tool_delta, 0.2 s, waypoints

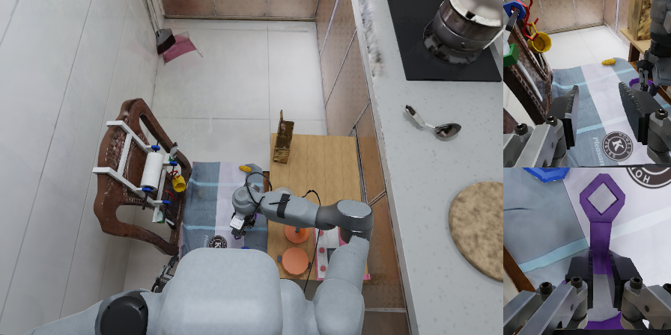R -31 1327 320, -7 100 -2, -92 -6 38, 14. L -221 1092 165, 24 37 90, 97 0 -26, 34. Camera 1420, 1 91 41, 100 -1 0

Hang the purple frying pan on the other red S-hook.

R502520483491507515486 L500500500500500500501
